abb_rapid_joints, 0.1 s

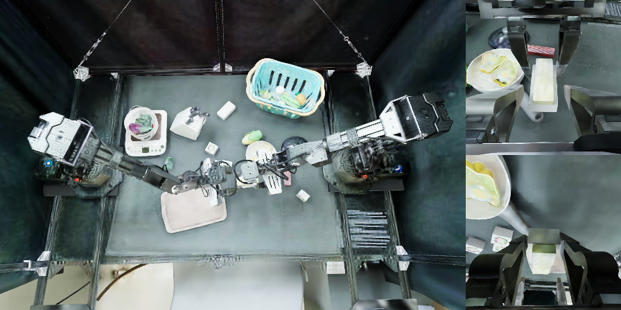R joints 7 -7 45 6 22 -10, -57 -109 73, -10 47 -88, -98 -22 -1, 37. L joints -17 15 30 -61 -28 45, -66 -51 109, 15 -88 -46, -99 -17 0, 45. Camera -271 -30 1015, 31 -1 -95, -1 -100 0
T_ROB_R: MoveAbsJ [6.7,-6.7,44.7,6.1,22.1,-9.8], vmax, fine, tool0;
T_ROB_R: g_MoveTo 36.8;
T_ROB_L: MoveAbsJ [-17.1,15.4,29.7,-61.4,-28.2,45.1], vmax, fine, tool0;
T_ROB_L: g_MoveTo 45.3;

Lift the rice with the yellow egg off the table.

T_ROB_R: g_MoveTo 0.0;
T_ROB_L: MoveAbsJ [-16.3,17.7,28.2,-57.8,-28.0,42.6], vmax, fine, tool0;
T_ROB_L: g_MoveTo 44.5;
